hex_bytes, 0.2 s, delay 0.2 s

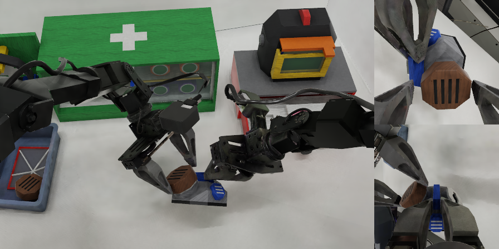R 46 673 335, -64 77 4, 76 62 21, 12. L -15 666 332, 49 70 -51, -58 -17 -80, 68. Camera 826, 0 83 55, 100 0 0

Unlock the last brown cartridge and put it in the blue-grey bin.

7FC7FC801800800800FFF8017FA7FF800800800C92
